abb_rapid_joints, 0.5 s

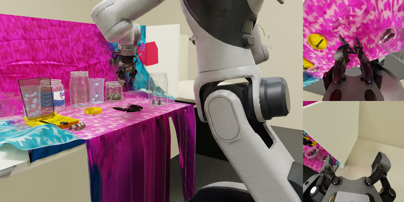R joints -96 -69 149 -117 -13 -47 73, 351 -452 340, 89 37 -28, 37 -93 -3, 121. L joints 33 -58 -20 -100 31 34 -75, 395 86 115, 17 -13 -98, -43 -90 5, 26. Camera -429 1017 274, 58 -79 -19, -81 -59 0
T_ROB_R: MoveAbsJ [-96.2,-69.4,149.2,-117.3,-12.7,-47.1,73.0], vmax, fine, tool0;
T_ROB_R: g_MoveTo 120.6;
T_ROB_L: MoveAbsJ [33.4,-57.8,-20.4,-99.7,30.6,34.3,-74.9], vmax, fine, tool0;
T_ROB_L: g_MoveTo 25.6;

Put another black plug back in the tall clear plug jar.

T_ROB_L: MoveAbsJ [29.0,-60.7,-15.9,-87.4,24.3,36.8,-75.2], vmax, fine, tool0;
T_ROB_L: g_MoveTo 27.8;
